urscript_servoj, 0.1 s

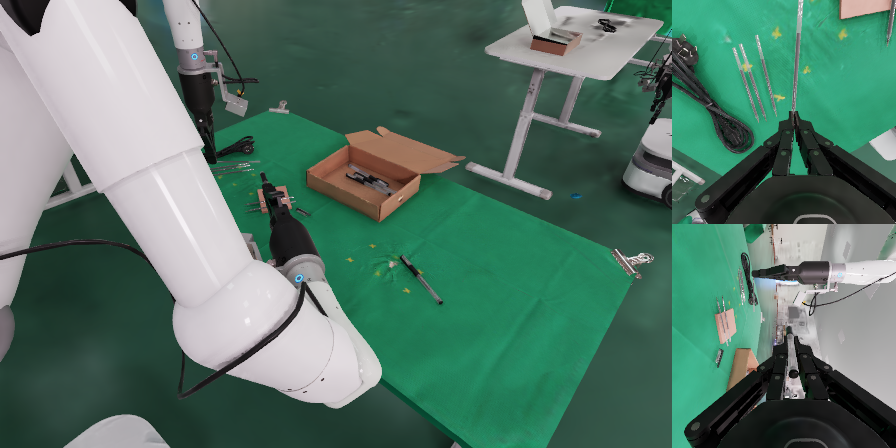R joints 34 -56 -27 34 -24 -90 -145, 299 -54 173, 47 88 0, 1 0 100, 8. L joints -125 53 116 -74 82 66 -84, 387 286 67, -1 -1 -100, -68 -73 1, 2. Camera -136 -627 663, 58 52 -63, 67 -74 0
servoj([0.5990, -0.9754, -0.4788, 0.5901, -0.4178, -1.5696, -2.5331]) # right
rq_move(235) # right
servoj([-2.1837, 0.9214, 2.0277, -1.2840, 1.4368, 1.1458, -1.4705]) # left
rq_move(250) # left

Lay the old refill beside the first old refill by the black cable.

servoj([0.5963, -0.9716, -0.4884, 0.5960, -0.4062, -1.5651, -2.5360]) # right
rq_move(255) # right
servoj([-2.1055, 0.8645, 2.0608, -1.2816, 1.4828, 1.0552, -1.6440]) # left
rq_move(255) # left
